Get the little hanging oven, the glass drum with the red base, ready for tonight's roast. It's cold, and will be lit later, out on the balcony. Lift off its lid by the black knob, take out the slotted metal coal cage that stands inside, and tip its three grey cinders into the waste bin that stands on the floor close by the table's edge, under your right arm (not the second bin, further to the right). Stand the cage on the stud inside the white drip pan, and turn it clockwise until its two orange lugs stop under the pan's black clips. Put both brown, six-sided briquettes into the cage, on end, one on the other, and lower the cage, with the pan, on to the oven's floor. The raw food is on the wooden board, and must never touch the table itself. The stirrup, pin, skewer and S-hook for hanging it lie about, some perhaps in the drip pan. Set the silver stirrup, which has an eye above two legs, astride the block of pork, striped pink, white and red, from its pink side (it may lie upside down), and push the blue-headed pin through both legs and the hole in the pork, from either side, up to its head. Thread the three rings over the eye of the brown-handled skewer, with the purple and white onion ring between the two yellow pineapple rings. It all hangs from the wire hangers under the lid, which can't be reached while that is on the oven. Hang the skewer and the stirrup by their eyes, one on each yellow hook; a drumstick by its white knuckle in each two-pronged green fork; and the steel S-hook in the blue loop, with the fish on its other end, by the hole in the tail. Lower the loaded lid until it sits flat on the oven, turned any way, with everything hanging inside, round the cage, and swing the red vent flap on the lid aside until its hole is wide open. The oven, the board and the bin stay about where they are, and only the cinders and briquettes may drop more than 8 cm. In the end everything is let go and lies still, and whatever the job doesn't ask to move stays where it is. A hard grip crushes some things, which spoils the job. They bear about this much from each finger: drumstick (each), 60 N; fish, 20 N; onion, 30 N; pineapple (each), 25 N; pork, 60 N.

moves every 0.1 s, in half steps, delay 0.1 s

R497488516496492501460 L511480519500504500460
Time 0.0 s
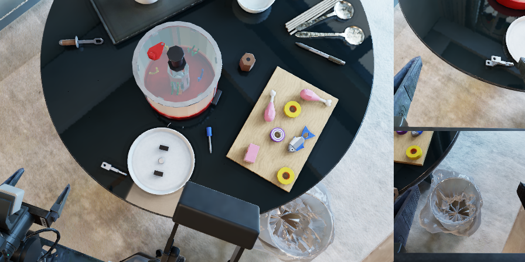C581 R575694202530550582594500465095 L419695260527552581595501467094

R495478532494486502460 L522462537498506501460
R492472541492482503460 L527452545496508501471
R493474543492482503460 L527454550496508501475
R493476543492482503466 L530458553497510499482
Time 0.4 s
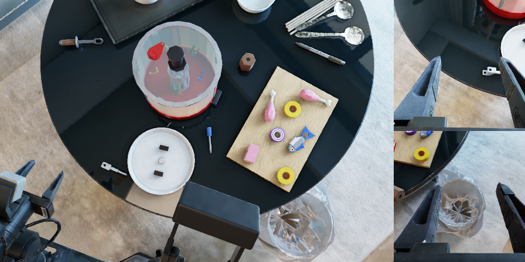C581 R574690209522553582597500474042 L423687267531553579593501463052

R491478544494482502482 L534462551497510499491
R491480546496482501495 L540468551496510500500
R492482548496482501500 L537470559496506501500
R489484545495482504500 L537474559499506503500
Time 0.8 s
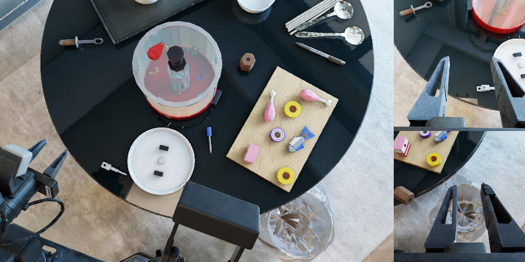C581 R572685219509556582599502488024 L430679279535554576591501458043

R489488545494484502500 L544480556498508501500
R488490547496484500500 L552486553497512499500
R488492547496486500500 L546488555496508501500
R480494550496482501500 L548494555496508501500
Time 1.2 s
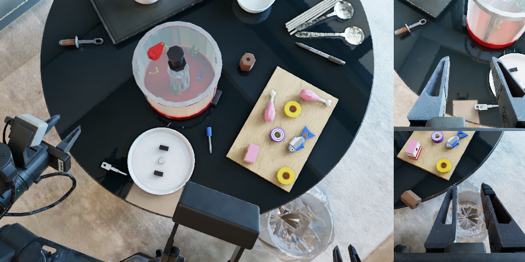C581 R571684226503558581600501495024 L438676288539555574588500453043

R475494554497480503500 L554496553498508501500
R479498553496482501500 L553502551498508501500
R473500559496480501500 L553504546498508501500
R466504564496478501500 L553508546498508501500
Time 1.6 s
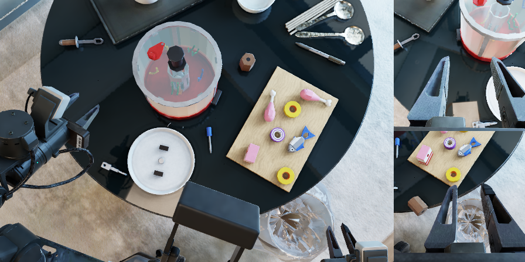C581 R566683237493560580600502508024 L448675298543555571586500448043

R462506570496478501500 L556512543498508501500
R471506547498484501500 L538510529
R467508544498484501500 L539512526498506501500
R459510549498482501500 L547516529498506501500
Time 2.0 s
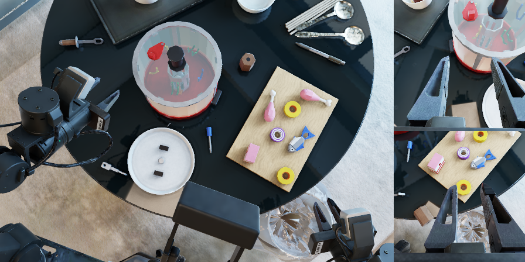C581 R561684247483561577598503519024 L456677305545556569583500445043

R450516561498478501500 L558516536500506500500
R464512541498484501500 L542520523498506501500
R461514538498486501500 L544518520498506501500
R451516541498482501500 L551522522498506501500
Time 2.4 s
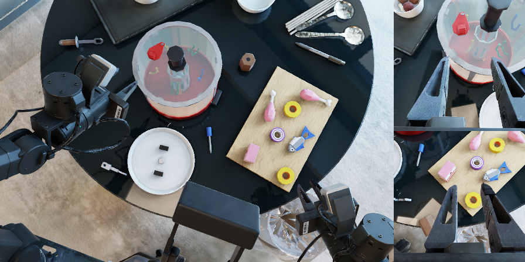C581 R553686256474562574595504530024 L465680311548557567581500442043

R440522550498478501500 L561522527500506500500
R459518534498486501500 L542524516
R456516531500486500500 L544524516498506501500
R446520533500484500500 L551526517498506501500
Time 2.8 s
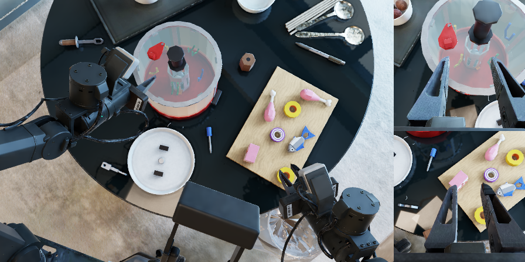C581 R545690264467563571592504539024 L474684315550557565579500439043

R434526539500480500500 L561526522500506500500
R451522524497486499500 L545526511498506501500
R451520522500488500500 L520514503
R443520523503484501500 L506504498
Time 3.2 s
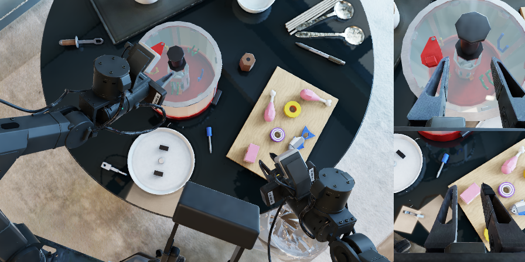C581 R534694270460562567587504548024 L482689318552558563577500437043

R431528528500482500500 L504496499
R451524516497486499500
R447522513500486500500
R439524514500486500500
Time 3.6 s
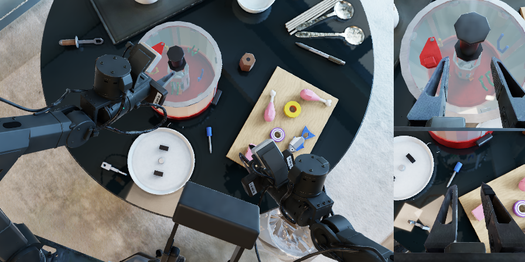C581 R525699274454563563583504556024 L483688318552557563577500436043

R425530515500482500500
R446524509500486500500
R449524506500488500500
R438524506503486501500
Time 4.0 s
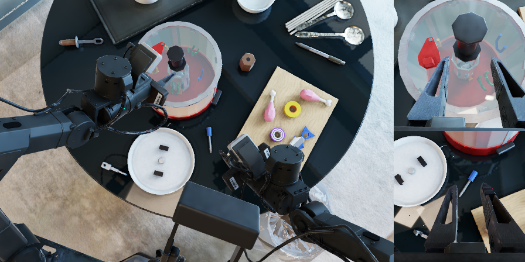C581 R514704277449563559577504563024 L483688318553557563577499436043

R425528504503482501500
R444526499500486500500
R446524499500488500500
R437524498502486499500
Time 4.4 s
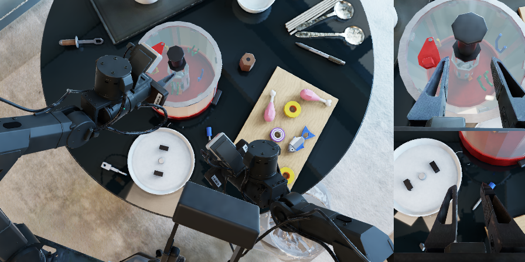C581 R501709278443562554571504570024 L483688318553557563577499436043

R424528496503484501500
R446526492500488500500
R447524490500488500500
R438524489502486499500
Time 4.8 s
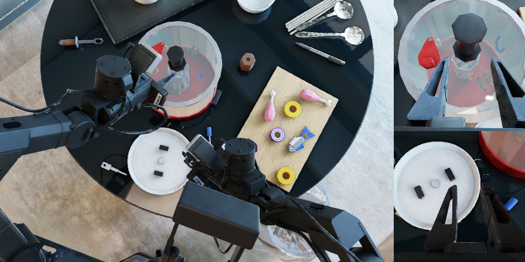C581 R492714277440562550566504575024 L483688318553557563577499436043

R425528487503484501500
R445526484500488500500
R447524483500488500500
R440524482503488501500
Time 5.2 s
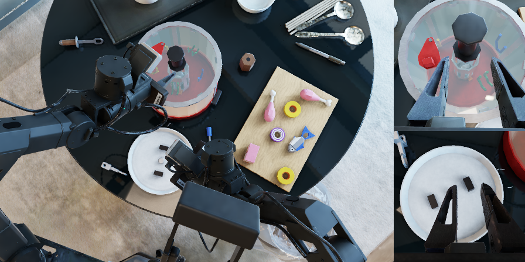C581 R481719275436562545560503580024 L483688318553557563577499436043

R428526478504486500500
R447526477502488499500
R450526476500488500500
R443526474502486499500
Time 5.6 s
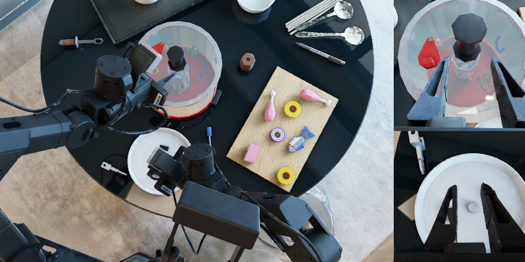C581 R471725271432561541553502585024 L483688318553557563577499436043

R437524474504486500500
R447522471503488501500
R457520475500490500500
R463514482502492499500
